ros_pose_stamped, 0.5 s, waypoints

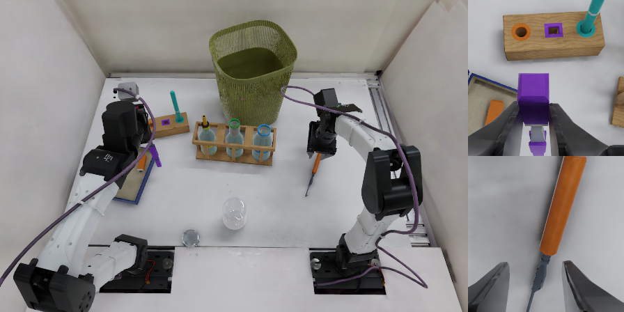R 338 -249 73, 26 -3 -97, -16 -99 -1, 34. L 327 280 262, 90 12 -42, 15 -99 4, 15. Camera -167 14 940, 50 1 -87, 0 -100 -1
right_pose: {position: {x: 0.3376, y: -0.2491, z: 0.0735}, orientation: {x: 0.988, y: -0.082, z: 0.131, w: 0.004}}
right_gripper: {position: 0.0339}
left_pose: {position: {x: 0.3271, y: 0.2798, z: 0.2617}, orientation: {x: -0.839, y: -0.076, z: -0.539, w: 0.023}}
left_gripper: {position: 0.0145}

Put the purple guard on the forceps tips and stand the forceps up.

right_pose: {position: {x: 0.3427, y: -0.2674, z: 0.0639}, orientation: {x: 0.975, y: -0.196, z: 0.104, w: 0.019}}
right_gripper: {position: 0.0341}
left_pose: {position: {x: 0.3427, y: 0.2970, z: 0.2944}, orientation: {x: -0.785, y: -0.085, z: -0.610, w: 0.071}}
left_gripper: {position: 0.0000}
